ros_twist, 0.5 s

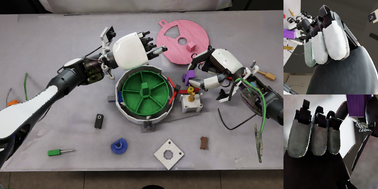R 481 -135 100, -9 98 -18, -100 -8 2, 25, tips 32 95 73, 37 47 77, 25 72 2, 41 69 -11, 56 66 -23. L 542 -4 136, 7 -64 -77, 8 -76 64, 74, tips 24 -124 76, 30 -27 86, 11 -76 7, 25 -76 -5, 41 -76 -18. Camera 149 -4 856, 33 4 -94, 1 -100 -3

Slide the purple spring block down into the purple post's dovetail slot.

right_twist: {linear: {x: 0.000, y: -0.001, z: -0.021}, angular: {x: 0.03, y: -0.01, z: 0.03}}
right_gripper: {position: 0.000}
right_thumb: {thumb_x: 0.000, thumb_y: 0.000, thumb_z: 0.000}
right_index: {index_x: 0.000, index_y: 0.000, index_z: 0.000}
right_middle: {middle_x: 0.000, middle_y: 0.000, middle_z: 0.000}
right_ring: {ring_x: 0.000, ring_y: 0.000, ring_z: 0.000}
right_little: {little_x: 0.000, little_y: 0.000, little_z: 0.000}
left_twist: {linear: {x: 0.000, y: 0.000, z: 0.000}, angular: {x: 0.00, y: 0.00, z: 0.00}}
left_gripper: {position: 0.080}
left_thumb: {thumb_x: 0.000, thumb_y: 0.000, thumb_z: 0.000}
left_index: {index_x: 0.000, index_y: 0.000, index_z: 0.000}
left_middle: {middle_x: 0.000, middle_y: 0.000, middle_z: 0.000}
left_ring: {ring_x: 0.000, ring_y: 0.000, ring_z: 0.000}
left_little: {little_x: 0.000, little_y: 0.000, little_z: 0.000}
